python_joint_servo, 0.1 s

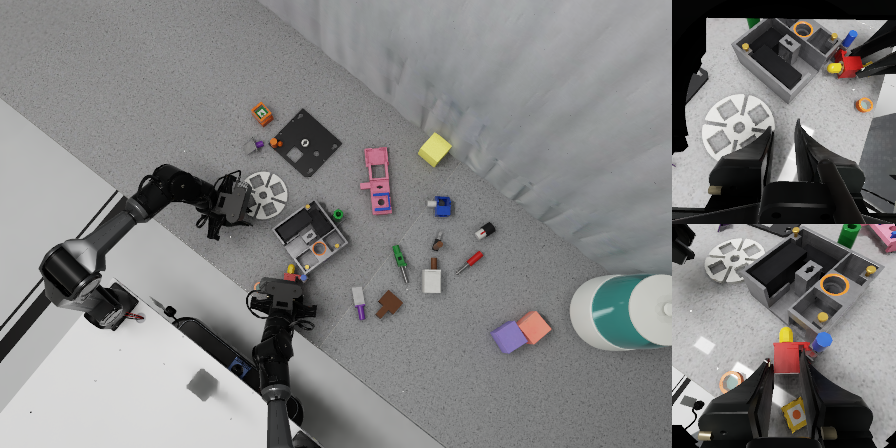R joints 48 88 -50 -28 20 46, 293 -29 35, 57 35 -74, 50 -87 -2, 26. L joints -5 97 -75 -36 61 72, 354 143 80, 22 -53 -82, -92 -40 1, 22. Camera 274 -165 1503, 13 9 -99, 61 -79 1
right.servo_j([0.838, 1.534, -0.878, -0.486, 0.352, 0.804])
right.gripper.move(0.026)
left.servo_j([-0.084, 1.687, -1.305, -0.625, 1.072, 1.265])
left.gripper.move(0.022)

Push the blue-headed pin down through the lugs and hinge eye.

right.servo_j([0.961, 1.607, -0.962, -0.809, 0.544, 1.344])
right.gripper.move(0.000)
